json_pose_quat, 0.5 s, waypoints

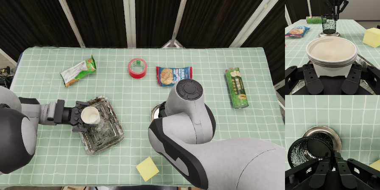R 422 -117 117, -1 0 -100, -100 -5 1, 5. L 424 213 79, 6 -95 -30, -100 -6 -1, 60. Camera 232 0 870, 37 1 -93, 5 -100 1
{"right": {"position": [0.422, -0.117, 0.117], "rotation": [0.003, 0.726, -0.688, -0.002], "gripper": 0.005}, "left": {"position": [0.424, 0.213, 0.079], "rotation": [0.401, 0.587, -0.555, 0.432], "gripper": 0.060}}

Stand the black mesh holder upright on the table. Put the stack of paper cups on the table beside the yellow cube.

{"right": {"position": [0.422, -0.115, 0.121], "rotation": [0.001, 0.723, -0.691, -0.001], "gripper": 0.000}, "left": {"position": [0.422, 0.213, 0.083], "rotation": [0.403, 0.588, -0.555, 0.429]}}
